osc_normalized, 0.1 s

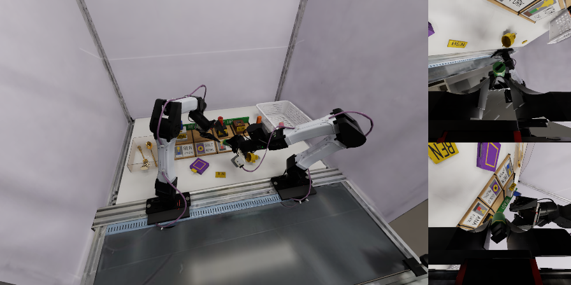R 192 -24 147, 44 74 -51, 10 52 85, 32. L 235 10 166, -31 -63 -71, 58 -72 38, 50. Camera -432 176 756, 72 -14 -68, -19 -98 0

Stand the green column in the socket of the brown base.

[0.000, 0.000, 0.000, 0.000, 0.000, 0.000, 1.00, -0.023, -0.027, -0.030, 0.000, 0.000, 0.000, -0.13]
